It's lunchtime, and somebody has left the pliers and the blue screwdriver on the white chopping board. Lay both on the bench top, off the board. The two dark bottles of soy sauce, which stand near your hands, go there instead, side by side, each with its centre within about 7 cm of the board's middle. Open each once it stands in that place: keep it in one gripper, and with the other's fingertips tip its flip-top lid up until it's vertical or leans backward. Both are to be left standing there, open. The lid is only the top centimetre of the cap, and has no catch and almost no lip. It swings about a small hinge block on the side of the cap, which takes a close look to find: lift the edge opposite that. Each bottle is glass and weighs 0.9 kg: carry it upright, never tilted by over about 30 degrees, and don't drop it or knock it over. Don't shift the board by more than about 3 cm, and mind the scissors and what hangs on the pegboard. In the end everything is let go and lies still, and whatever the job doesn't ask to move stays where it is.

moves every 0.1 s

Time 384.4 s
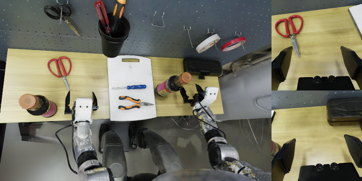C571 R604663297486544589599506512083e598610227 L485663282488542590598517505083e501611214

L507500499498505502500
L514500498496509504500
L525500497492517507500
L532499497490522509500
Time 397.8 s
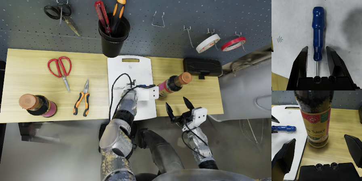C571 R581654276471535589595502531083e593611198 L539672292525586544511542410026e513606238

L500505501500500499482
L500504501500500499478
L499503499499500500483
L498503498499499500484
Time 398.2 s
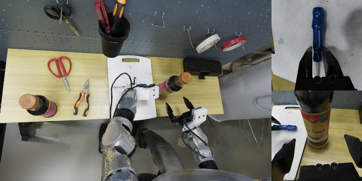C571 R581654276471535589595502531083e593611198 L540672293526586545511543411017e514605240

L498503497499499500484
L498503497
L499503497
L499503497
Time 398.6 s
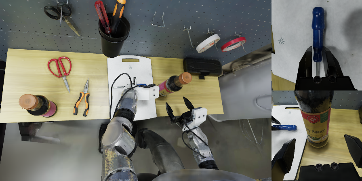C571 R581654276471535589595502531083e593611198 L540672293526585545511544411017e514605239

L498503497
L498502497
L498502497
L499502497
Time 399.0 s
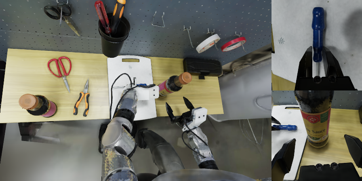C571 R581654276471535589595502531083e593611198 L540672293526585545512544411017e514605239

L500502498
L500502498
L498502498
L498502498
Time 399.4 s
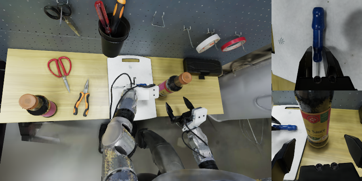C571 R581654276471535589595502531083e593611198 L540672293526585545512544411017e514605239

L498501498
L498490498
L499478498
L493470500498492498490
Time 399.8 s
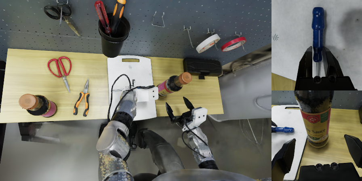C571 R581654276471535589595502531083e593611198 L538670290525588541513538409017e510607236

L488466506499484496490
L481474506498477493490
L474483506497473493490
R496500511 L471490504496471493490
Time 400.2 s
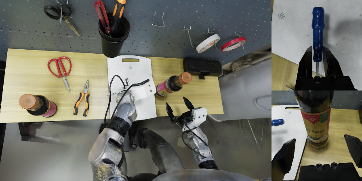C571 R580653277470534589595502531083e593611199 L531665288519589541539531413016e506609231

R493500521 L470492503496471493490
R489502532 L470493503496470493490
R488504535 L469493503496470493490
R489505532 L468493503496470493490
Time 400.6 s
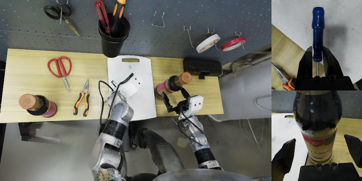C571 R576652289470533590595502531083e591613208 L521665286513592538570519431016e506610228

R491506527497500499500 L468494502496471494490
R495505514 L468494501495471494490
R498504505 L467495500495470494490
R500502501499500499460 L467496500495470494490
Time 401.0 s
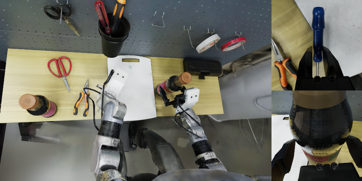C571 R574653293470535589595503531076e590614213 L510665283507594533591507458016e506610227

R500501501500500499460 L468496501496471494490
R500500501500500499460 L473506502497477496490
R499500501500499499460 L479517501497482497490
R499500501500499499460 L487521503499490499490
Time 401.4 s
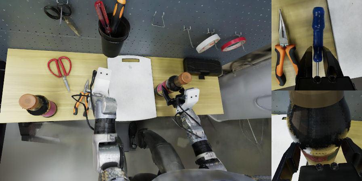C571 R574653294471535589595502530063e590614213 L503669281505596528599500483016e507609229

R499500501500500499460 L493518505501496500490
L496512507503499501490
L497508507503500501490
L497504508503500502490
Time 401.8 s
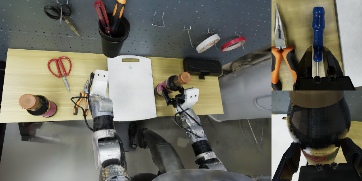C571 R574653294471535589595501531063e590614213 L502674282505596529599499485017e508609231

L497503506
L497503502501500502517
L497502500500500501517
L497501499500500501512
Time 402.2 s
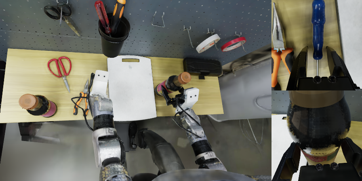C571 R574653294471535589595501531063e590614213 L502676281505596528599499485031e508608232

L497497505
L496496506503500502500
L497497505
L497497504
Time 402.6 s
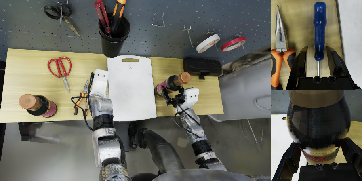C571 R574653294471535589595501531063e590614213 L502675282504595530599500485032e508608232

L499499502
hold
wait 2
R500492500 L500490499
R500484500 L500479499
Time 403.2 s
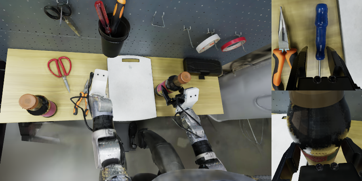C571 R574653293471537588595502530063e590614213 L501674282504595531599501486032e507609231

R500476501 L507463499503502498500
R499469504503499501490 L513453500506505497500
R490465507506498501490 L525449501513509494485
R481461511509497502490 L536450501519513491485
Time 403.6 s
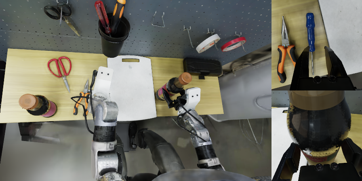C571 R573651290472545585595502530063e590613209 L506659282511591539598498479021e506611224

R462466512511495502490 L543451501522515489483
R447474510510494502490 L546449503523516488490
R442484508509493502490 L547449503524516487488
R445488509509493502490 L547449501524516487493
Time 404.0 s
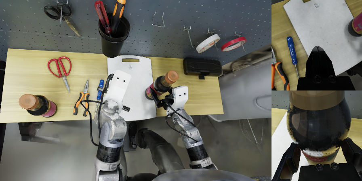C571 R557650290466544583593503536063e585614210 L521643282529576558592494461000e507613215

R467495509509496501490 L546449500524516487500
R483499510509497502490 L546449499523516488500
R494500509508499502490 L544452498522516488500
R497502506505500502490 L543455497521515488500
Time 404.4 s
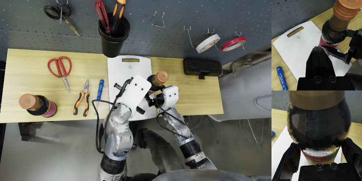C571 R551651292463538585592500540063e582614214 L535627284549553569583497444000e509613210

R500503503503500502490 L535464497517513490500
R500504501 L528471496513510492500
R501504500 L516484497507506495500
R502504499 L509492497503503497500
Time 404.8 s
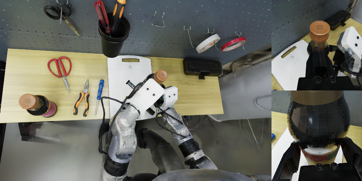C571 R551651293462534586591500540063e582614215 L543618284559539571576501436000e511613210

R502504499 L504497497
R502504499 L503499497
R502504499 L503499498
R502504499 L503500498
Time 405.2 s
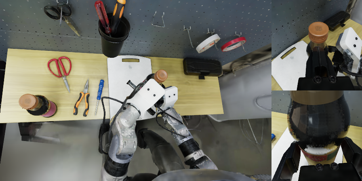C571 R551651293462534586591500541063e582614215 L544618283559539570576501435000e511613209

R502504499 L502499498
R502504499 L502499498
R502504499 L501499499
R502504499
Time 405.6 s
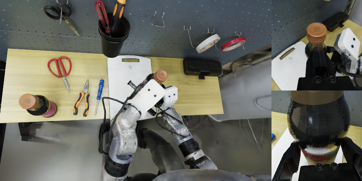C571 R551651293462534586591500541063e582614215 L544617283560538570576500435000e511613210

R502504498
R502504498
R501502499 L504502506
R500501500 L508504512
L509504512
L507503509
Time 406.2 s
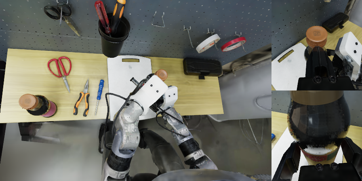C571 R551651293462535586591500541063e582614215 L547618286561538569575499434000e512613212

L504498505
L502494504
L502489503
L503484504
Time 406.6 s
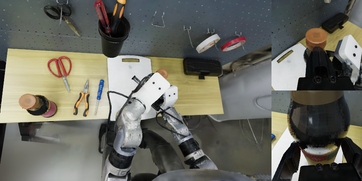C571 R551651293462535586592501540063e582614215 L548617287561539569576498435000e513613215

L506481506
L508482508
L511486510
L513490512
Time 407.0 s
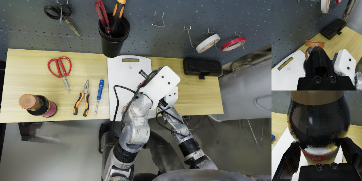C571 R551651293463535586592502539063e582614215 L551610290562537569575499434000e515612221

L513496514
L513500515
L514506516
L515509517
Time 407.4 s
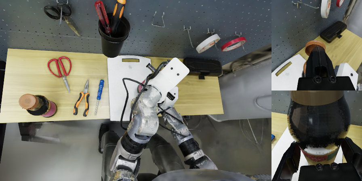C571 R551651293463535586592501539063e582614215 L557610295561538569575498434000e519611226

L512508513
L507505509
L496495499
L487485491
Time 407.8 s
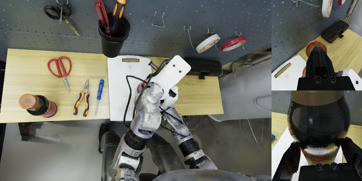C571 R551651293463535586592501539063e582614215 L558611296561539569576499435000e519611226

L478485481
L474490475
L482494483
L493494494
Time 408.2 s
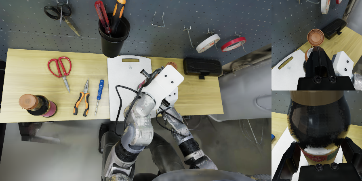C571 R551651293463535586592501539063e582614215 L551608289561538569575499434000e515612222

L498497500
L498500501
L498500502
L498500502
